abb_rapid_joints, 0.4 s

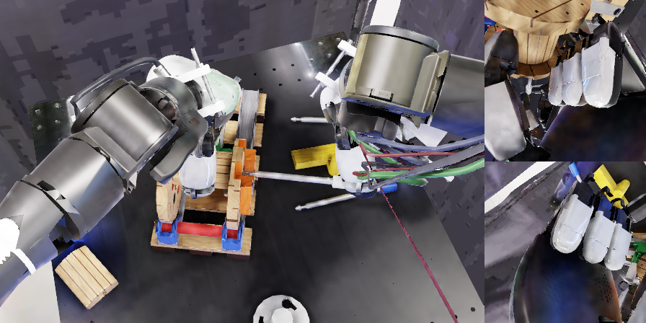R joints -3 -78 70 -33 -79 -4, 421 -142 109, -35 33 -88, -81 36 46, 11, tips 33 87 68, 33 51 74, 25 75 6, 39 75 -6, 52 74 -22. L joints 6 -83 77 24 38 41, 495 26 115, -28 -17 -95, 91 -36 -20, 46, tips 22 -103 71, 21 -32 74, 23 -72 9, 39 -70 -3, 56 -67 -12. Camera 171 74 698, 47 -14 -87, -29 -96 0
T_ROB_R: MoveAbsJ [-3.5,-78.1,69.6,-33.5,-78.5,-4.1], vmax, fine, tool0;
T_ROB_R: g_MoveTo 10.9;
T_ROB_R: Set_thumb [33.3,87.3,68.3];
T_ROB_R: Set_index [33.3,50.7,73.6];
T_ROB_R: Set_middle [24.6,74.8,6.2];
T_ROB_R: Set_ring [39.4,75.1,-6.1];
T_ROB_R: Set_little [52.2,74.2,-22.3];
T_ROB_L: MoveAbsJ [6.3,-83.0,77.4,24.4,37.6,40.8], vmax, fine, tool0;
T_ROB_L: g_MoveTo 45.6;
T_ROB_L: Set_thumb [22.3,-103.1,70.7];
T_ROB_L: Set_index [21.0,-31.8,73.5];
T_ROB_L: Set_middle [22.7,-72.2,8.8];
T_ROB_L: Set_ring [39.3,-70.5,-3.2];
T_ROB_L: Set_little [55.8,-67.1,-12.2];

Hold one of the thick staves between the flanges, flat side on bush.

T_ROB_R: MoveAbsJ [-3.3,-81.3,72.1,-33.9,-79.1,-3.5], vmax, fine, tool0;
T_ROB_R: g_MoveTo 0.0;
T_ROB_R: Set_thumb [33.3,87.6,68.3];
T_ROB_R: Set_index [33.3,50.6,73.6];
T_ROB_L: g_MoveTo 0.0;
T_ROB_L: Set_thumb [22.3,-103.6,70.7];
T_ROB_L: Set_index [20.9,-31.5,73.6];
